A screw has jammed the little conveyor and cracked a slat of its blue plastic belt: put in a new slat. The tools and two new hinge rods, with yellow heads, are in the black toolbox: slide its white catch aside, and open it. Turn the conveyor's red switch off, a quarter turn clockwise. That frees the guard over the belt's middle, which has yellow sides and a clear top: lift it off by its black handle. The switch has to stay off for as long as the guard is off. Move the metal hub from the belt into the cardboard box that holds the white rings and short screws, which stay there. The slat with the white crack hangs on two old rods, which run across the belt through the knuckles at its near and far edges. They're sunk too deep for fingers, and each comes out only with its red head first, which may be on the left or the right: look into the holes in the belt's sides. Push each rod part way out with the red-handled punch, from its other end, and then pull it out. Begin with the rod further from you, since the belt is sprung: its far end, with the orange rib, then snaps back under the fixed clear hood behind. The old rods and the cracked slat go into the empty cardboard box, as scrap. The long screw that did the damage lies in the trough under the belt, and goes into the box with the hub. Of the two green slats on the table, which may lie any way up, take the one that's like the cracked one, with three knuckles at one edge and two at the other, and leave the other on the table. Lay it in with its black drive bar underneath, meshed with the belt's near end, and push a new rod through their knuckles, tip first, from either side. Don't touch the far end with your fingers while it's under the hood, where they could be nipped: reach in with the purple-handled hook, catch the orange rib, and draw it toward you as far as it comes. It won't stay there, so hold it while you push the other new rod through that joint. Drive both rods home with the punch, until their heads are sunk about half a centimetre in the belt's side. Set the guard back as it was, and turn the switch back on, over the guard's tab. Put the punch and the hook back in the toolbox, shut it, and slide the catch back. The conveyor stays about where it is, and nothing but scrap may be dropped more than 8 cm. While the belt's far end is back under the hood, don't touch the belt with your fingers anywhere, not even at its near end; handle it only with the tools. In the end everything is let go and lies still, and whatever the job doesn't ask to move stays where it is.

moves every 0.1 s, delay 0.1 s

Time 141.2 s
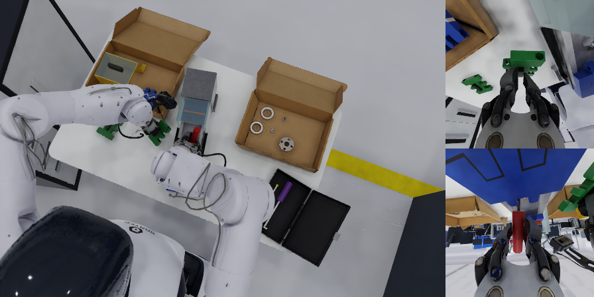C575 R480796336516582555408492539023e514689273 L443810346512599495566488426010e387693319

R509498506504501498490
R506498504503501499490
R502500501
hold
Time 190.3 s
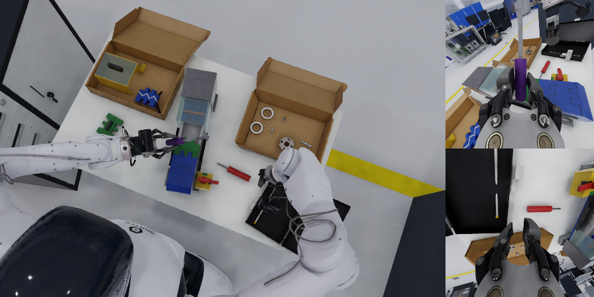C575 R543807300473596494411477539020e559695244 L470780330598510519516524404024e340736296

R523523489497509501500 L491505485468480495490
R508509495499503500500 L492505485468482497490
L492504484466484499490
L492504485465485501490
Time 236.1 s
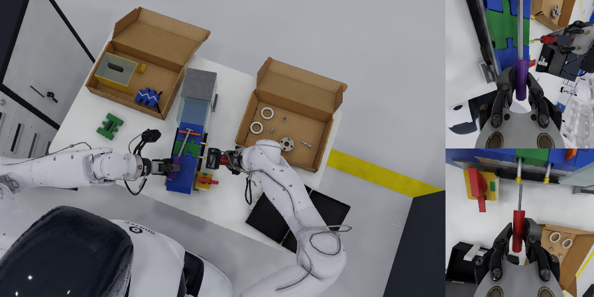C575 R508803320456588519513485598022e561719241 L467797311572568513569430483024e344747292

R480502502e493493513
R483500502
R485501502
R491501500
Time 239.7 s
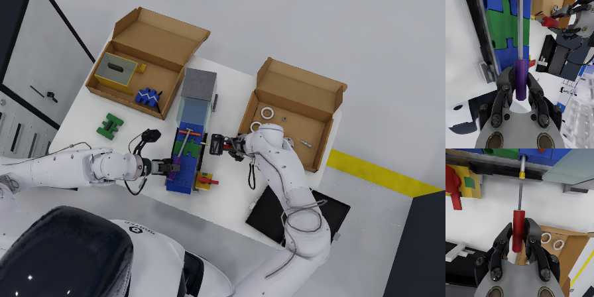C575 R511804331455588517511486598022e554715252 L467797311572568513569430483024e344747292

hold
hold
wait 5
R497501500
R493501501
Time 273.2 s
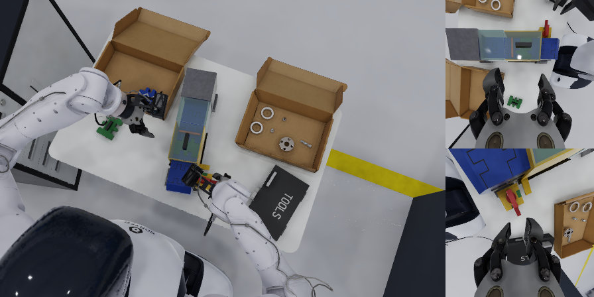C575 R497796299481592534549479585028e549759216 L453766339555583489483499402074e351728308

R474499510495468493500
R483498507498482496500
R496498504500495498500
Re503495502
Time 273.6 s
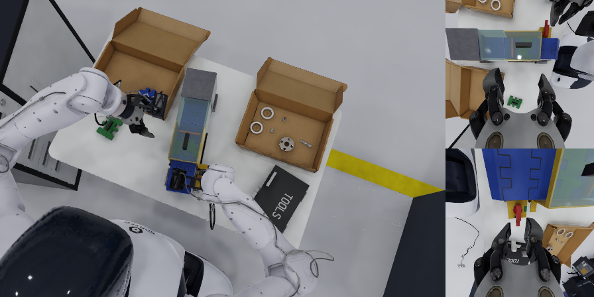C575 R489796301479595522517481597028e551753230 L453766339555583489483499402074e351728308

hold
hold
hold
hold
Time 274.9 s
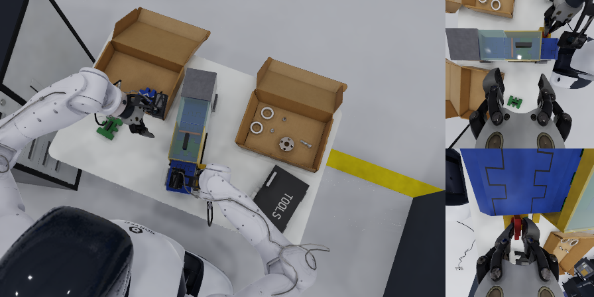C575 R487808304479595522517481597015e550752232 L453766339555583489483499402074e351728308

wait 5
R500500501502488497500
R500500501505477494500
R501500501506473493500
R501500501506473493500e511479509
R501500501506474493500e515469514
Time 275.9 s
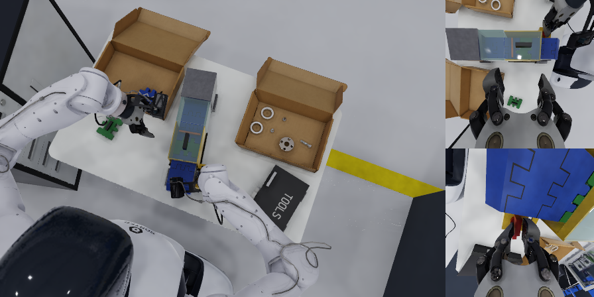C575 R487808304479595522484475595016e552749233 L453766339555583489483499402074e351728308

R502500501506474493500
R502500501506474493500
R503500501506473492500e509454521
R503500501506473492500
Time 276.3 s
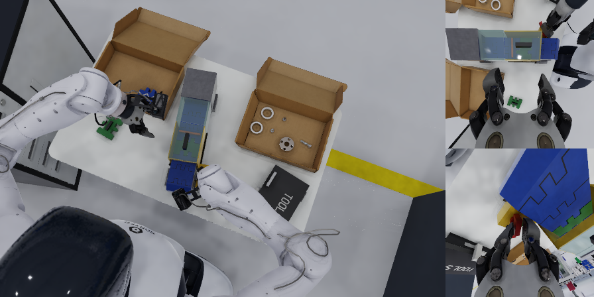C575 R487808304478595522448470580017e557735240 L453766339555583489483499402074e351728308

R503500501506473492500
R502500501506474492500
R502500501506474492500e496460519
R502500501506473492500e493456521
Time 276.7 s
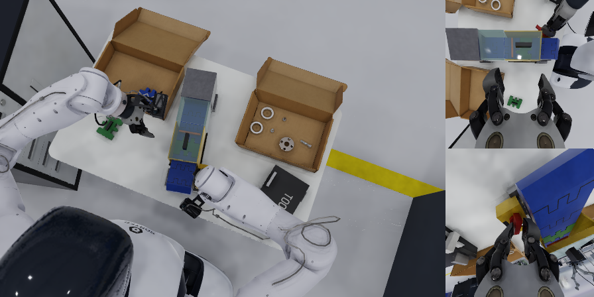C575 R487808304479595522419470551017e558722245 L453766339555583489483499402074e351728308

R503500501506472492500
R503500501506472492500
R502500501507472492500
R502501501504484494500
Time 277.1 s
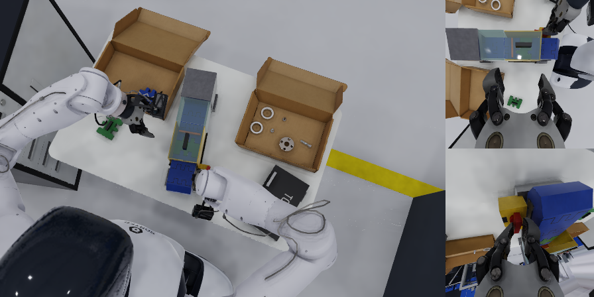C575 R487808304479595522404476512017e555709251 L453766339555583489483499402074e351728308

R502501501501496497500
R502501501
R502501501
R502501501
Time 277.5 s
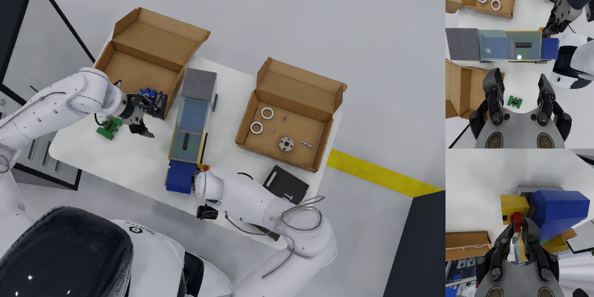C575 R487808304480596522402479503017e554706253 L453766339555583489483499402074e351728308

R502501501
R502501501
R502501501
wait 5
R502501500499506501508
R502501500498512503508
R503486497498508503506
R503471492
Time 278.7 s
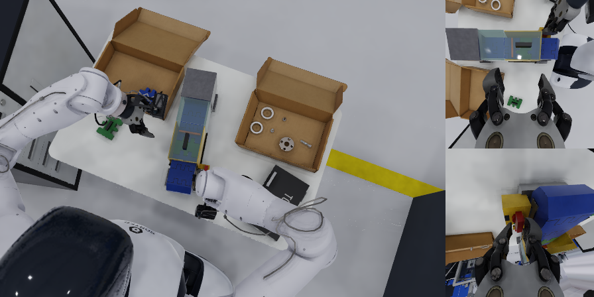C575 R489807304481596522403478513024e555706251 L453766339555583489483499402074e351728308

R504462493
R504461494e507469486
R511462492501500501512e508467480
R519464489501499500512
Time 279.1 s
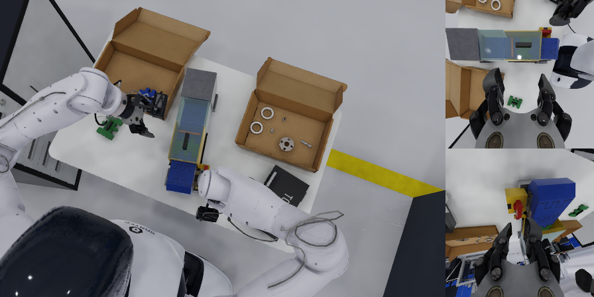C575 R492794301480596522404477514026e559698245 L453766339555583489483499402074e351728308

R524465486500500500522
R525465487501500500516
R515479492501500501509
R504492497
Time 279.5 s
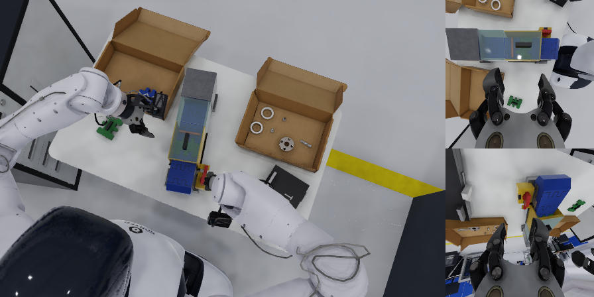C575 R501781297481596522404478514050e563689234 L453766339555583489483499402074e351728308

R498499497
R497500498
R497500498
R497500498
R498500498
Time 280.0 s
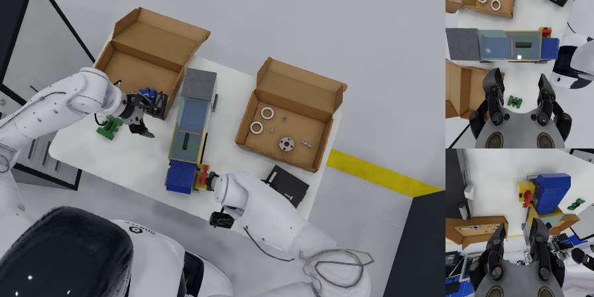C575 R502780296481596522404477514050e564688232 L453766339555583489483499402074e351728308

hold
hold
hold
hold
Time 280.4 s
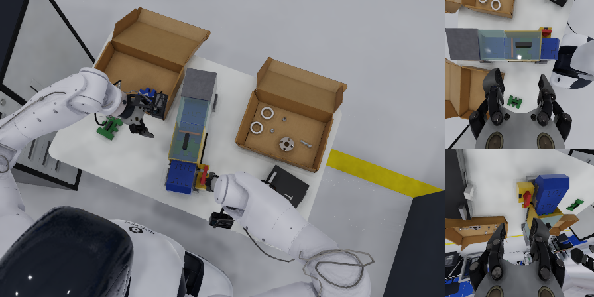C575 R501780296480595522404477514050e564688232 L453766339555583489483499402074e351728308

hold
hold
hold
hold
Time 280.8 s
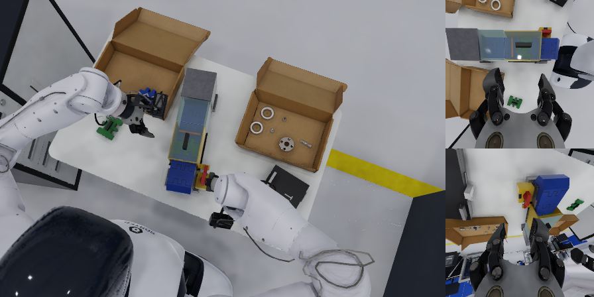C575 R501780296480595522404477514050e564688232 L453766339555583489483499402074e351728308

hold
hold
hold
hold
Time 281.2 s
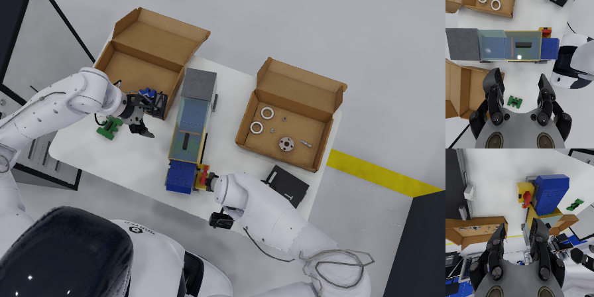C575 R501780296480595522404477514050e564688232 L453766339555583489483499402074e351728308

hold
hold
hold
hold
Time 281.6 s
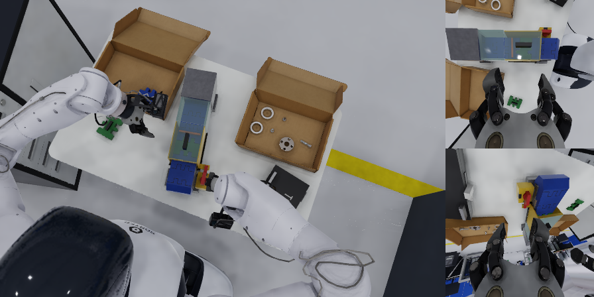C575 R501780296480595522404477514050e564688232 L453766339555583489483499402074e351728308

done
